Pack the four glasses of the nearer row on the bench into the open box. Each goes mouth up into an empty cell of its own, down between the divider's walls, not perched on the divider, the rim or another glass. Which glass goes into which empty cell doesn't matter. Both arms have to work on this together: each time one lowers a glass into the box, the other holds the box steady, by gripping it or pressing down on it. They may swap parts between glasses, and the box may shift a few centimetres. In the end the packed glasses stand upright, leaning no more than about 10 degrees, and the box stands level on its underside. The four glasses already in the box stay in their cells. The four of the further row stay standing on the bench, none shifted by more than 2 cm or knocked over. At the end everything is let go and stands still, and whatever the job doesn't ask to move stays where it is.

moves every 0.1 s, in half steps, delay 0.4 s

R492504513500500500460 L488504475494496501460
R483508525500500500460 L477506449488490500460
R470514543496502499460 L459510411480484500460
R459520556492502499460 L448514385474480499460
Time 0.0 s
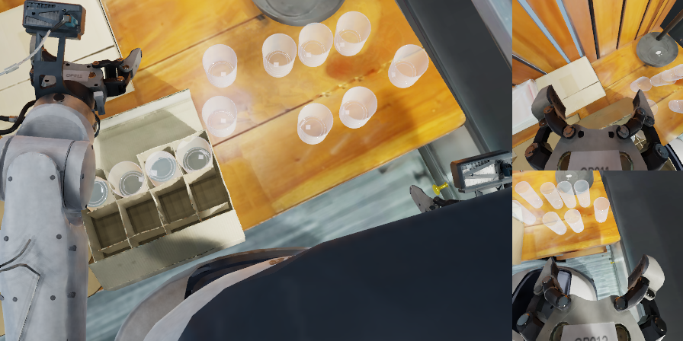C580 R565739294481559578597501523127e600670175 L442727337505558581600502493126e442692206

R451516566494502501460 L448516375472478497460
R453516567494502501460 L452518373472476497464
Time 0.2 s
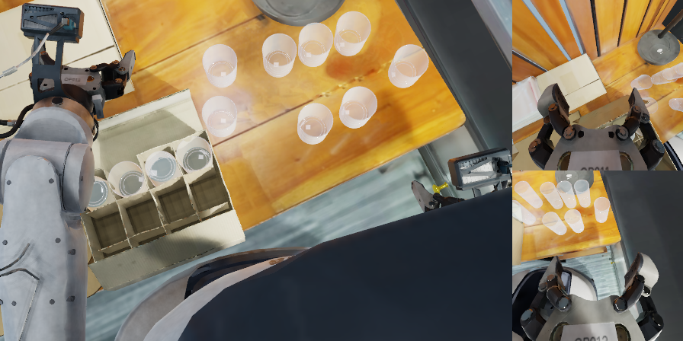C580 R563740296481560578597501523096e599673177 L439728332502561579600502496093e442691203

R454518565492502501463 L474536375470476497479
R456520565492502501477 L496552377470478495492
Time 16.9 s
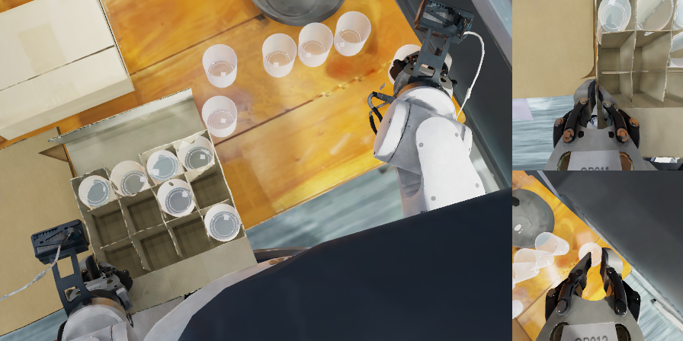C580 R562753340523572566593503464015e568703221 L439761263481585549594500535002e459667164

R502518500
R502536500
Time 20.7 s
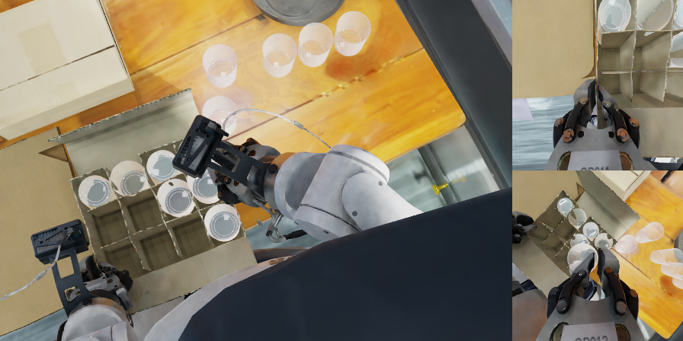C580 R481738296437572529545503589004e577703224 L439761263481585549594500535002e459667164

R499504504502500498497
R499508506506500499497
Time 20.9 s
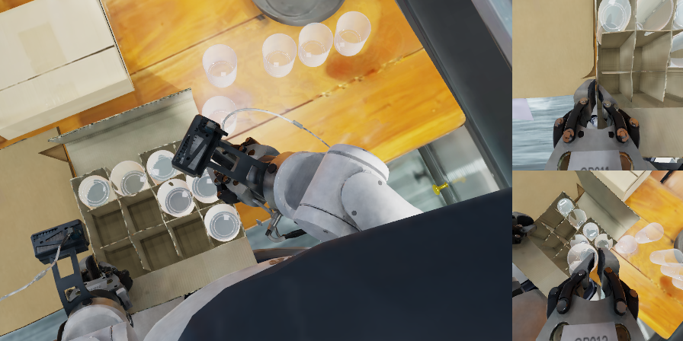C580 R481738296437572529545503589004e577703224 L439761263481585549594500535002e459667164

R499516506
R502526500
R504538499
R504544499
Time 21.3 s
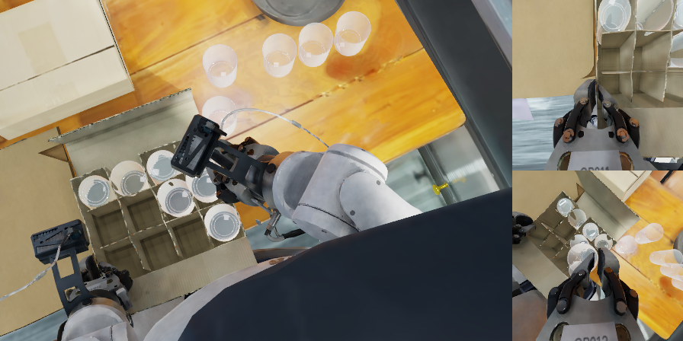C580 R480738297437572530544501590004e577703225 L439761263481585549594500535002e459667164

R503552496
R503552496
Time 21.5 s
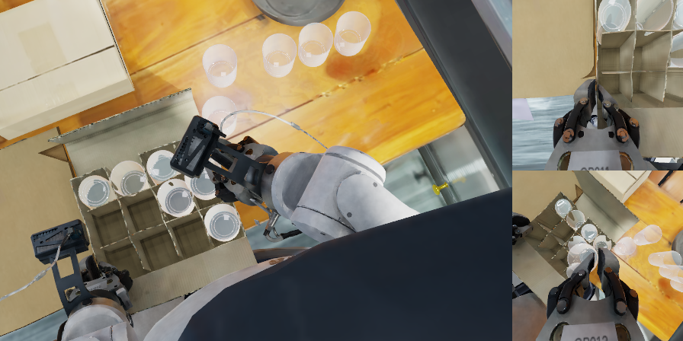C580 R480740297437571531544501590004e578703225 L439761263481585549594500535002e459667164

R503544496
R504534499
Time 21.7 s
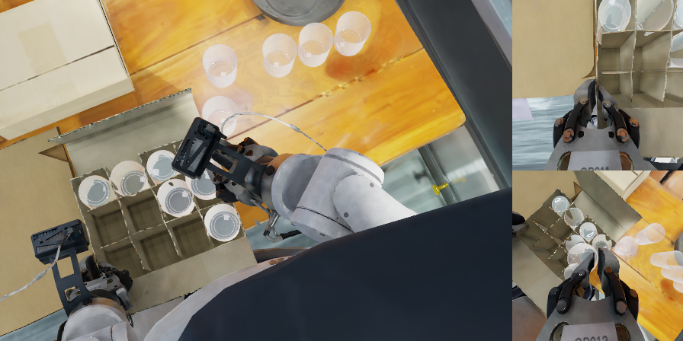C580 R480743298437571531545501589004e578703225 L439761263481585549594500535002e459667164

R502520500
R502512500
